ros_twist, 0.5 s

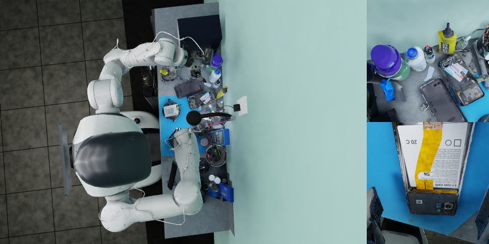R 304 32 45, 1 6 -100, 38 -92 -5, 98. L 456 344 338, 80 -22 -56, -28 -96 -3, 120. Camera 276 14 1510, 3 8 -100, 99 -12 2

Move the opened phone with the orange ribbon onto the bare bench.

right_twist: {linear: {x: 0.000, y: -0.001, z: -0.046}, angular: {x: -0.01, y: 0.00, z: 0.00}}
right_gripper: {position: 0.098}
left_twist: {linear: {x: 0.000, y: 0.000, z: 0.000}, angular: {x: 0.00, y: 0.00, z: 0.00}}
left_gripper: {position: 0.120}
